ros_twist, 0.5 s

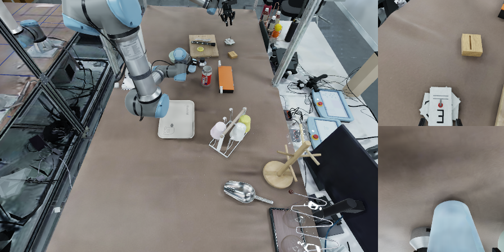R 362 98 78, 22 67 -71, -95 31 0, 87. L 663 569 144, 25 -47 -85, -87 -49 1, 40. Camera 413 -1138 1000, -3 58 -81, 100 6 0

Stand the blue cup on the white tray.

right_twist: {linear: {x: -0.001, y: -0.002, z: 0.002}, angular: {x: 0.00, y: 0.00, z: 0.00}}
right_gripper: {position: 0.088}
left_twist: {linear: {x: 0.000, y: 0.000, z: 0.000}, angular: {x: 0.00, y: 0.00, z: 0.00}}
left_gripper: {position: 0.040}
